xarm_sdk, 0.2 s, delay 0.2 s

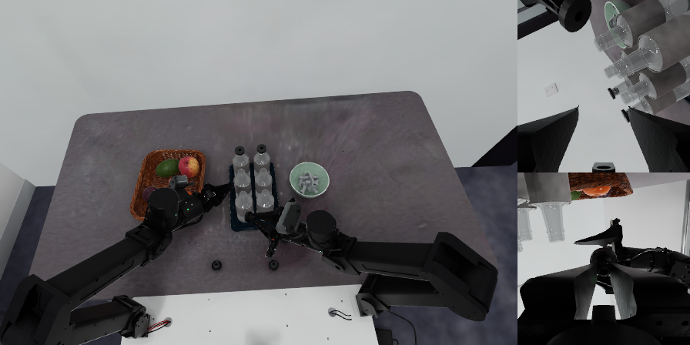R 211 -20 180, 46 88 -14, -88 47 8, 13. L 295 52 196, 56 -80 -24, 22 42 -88, 56. Camera -93 -15 920, 51 -3 -86, -9 -100 -1
right.set_servo_cartesian([211.4, -20.4, 179.9, 151.0, 81.0, -147.0])
right.set_gripper_position(130)
left.set_servo_cartesian([295.3, 51.6, 195.7, -105.2, 24.4, -151.4])
left.set_gripper_position(544)

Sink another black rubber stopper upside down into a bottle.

right.set_servo_cartesian([230.2, -9.8, 215.5, 3.6, 83.1, 65.9])
right.set_gripper_position(0)
left.set_servo_cartesian([250.2, 60.2, 209.7, -95.1, 7.8, -152.1])
left.set_gripper_position(546)
